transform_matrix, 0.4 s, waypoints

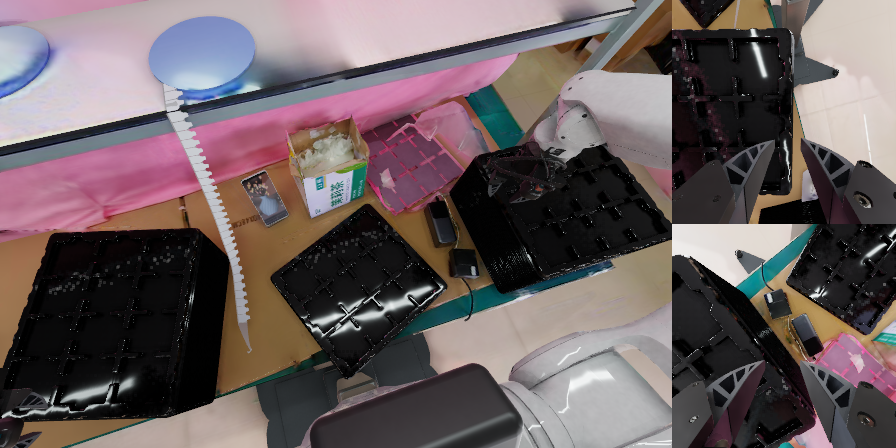R 341 -437 243, -5 6 -100, 59 80 2, 44. L 172 506 303, -2 -1 -100, -96 26 1, 41. Camera 121 32 872, 38 -12 -92, -29 -96 0
right matrix: -0.804 0.593 -0.045 0.341 0.591 0.805 0.058 -0.437 0.071 0.020 -0.997 0.243; gripper: 0.044
left matrix: -0.264 -0.964 -0.017 0.172 -0.964 0.264 -0.013 0.506 0.017 0.013 -1.000 0.303; gripper: 0.041

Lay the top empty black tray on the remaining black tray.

right matrix: -0.987 0.158 -0.006 0.317 0.158 0.987 0.018 -0.456 0.009 0.016 -1.000 0.235
left matrix: -0.275 -0.961 -0.013 0.172 -0.961 0.275 -0.013 0.506 0.016 0.008 -1.000 0.303; gripper: 0.042
